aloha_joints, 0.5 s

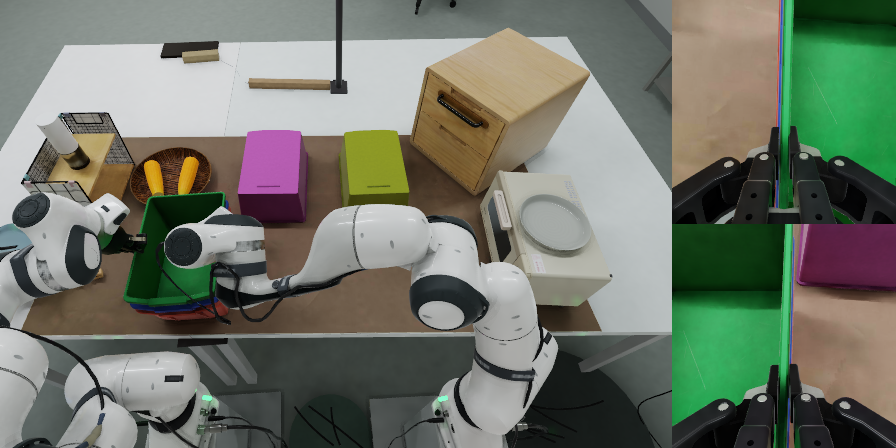R joints 44 28 30 -88 -51 118 90, 359 277 196, 55 11 -83, 10 -99 -6, 10. L joints 0 -53 19 -163 7 127 6, 337 488 193, 32 -7 -94, 9 -99 10, 10. Camera -192 -17 1078, 56 -1 -83, -2 -100 0
[-0.004, -0.932, 0.338, -2.847, 0.126, 2.224, 0.110, 0.11, 0.761, 0.488, 0.531, -1.528, -0.893, 2.051, 1.579, 0.12]

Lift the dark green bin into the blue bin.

[0.009, -0.939, 0.347, -2.893, 0.143, 2.297, 0.120, 0.38, 0.758, 0.498, 0.524, -1.545, -0.899, 2.090, 1.618, 0.38]
